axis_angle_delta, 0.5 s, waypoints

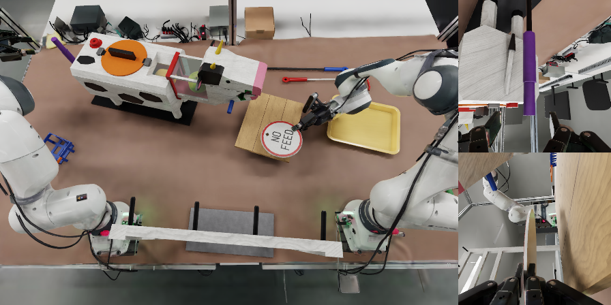R 352 -257 145, -50 86 9, -8 5 -100, 5. L 624 794 368, 38 -82 -42, 91 42 1, 59. Camera -85 10 1040, 35 2 -94, 0 -100 -2

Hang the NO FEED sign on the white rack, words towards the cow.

right position: -5.0 1.2 17.2; rotation: 0.74 0.28 0.61 26.4; gripper: 0.0
left gripper: 5.9
